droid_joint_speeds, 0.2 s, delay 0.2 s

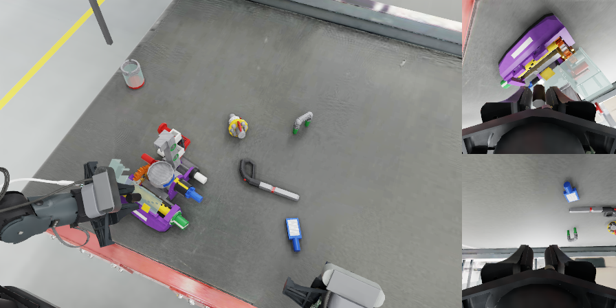R joints -20 54 -35 34 27 -41, 285 -333 168, 81 -4 -58, 6 100 2, 14. L joints -27 75 -42 -4 16 33, 300 96 113, 59 -38 -71, 76 56 34, 18. Camera 131 -195 760, 46 17 -87, 35 -94 0

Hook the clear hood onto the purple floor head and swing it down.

[-0.01, 0.01, -0.02, 0.00, 0.04, -0.02, 0.82, 0.01, 0.10, -0.02, -0.03, -0.07, 0.03, 1.00]
